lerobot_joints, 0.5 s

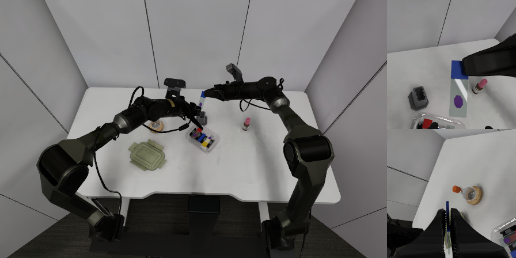R joints 13 108 -88 69 57 -35, 423 -40 280, 27 86 -43, 41 -51 -76, 2. L joints -35 89 -73 -11 26 -5, 361 12 273, 56 -55 -62, -49 -82 29, 38. Camera -162 -14 910, 56 3 -83, 5 -100 0
{"right_j1.pos": 13.3, "right_j2.pos": 107.6, "right_j3.pos": -88.4, "right_j4.pos": 68.9, "right_j5.pos": 57.1, "right_j6.pos": -34.8, "right_grip.pos": 2, "left_j1.pos": -34.9, "left_j2.pos": 88.6, "left_j3.pos": -73.1, "left_j4.pos": -10.8, "left_j5.pos": 26.4, "left_j6.pos": -5.2, "left_grip.pos": 38}

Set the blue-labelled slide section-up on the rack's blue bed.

{"right_j1.pos": 13.4, "right_j2.pos": 107.8, "right_j3.pos": -88.7, "right_j4.pos": 68.9, "right_j5.pos": 57.2, "right_j6.pos": -34.8, "right_grip.pos": 0, "left_j1.pos": -34.8, "left_j2.pos": 88.2, "left_j3.pos": -73.0, "left_j4.pos": -11.2, "left_j5.pos": 26.2, "left_j6.pos": -5.0, "left_grip.pos": 38}
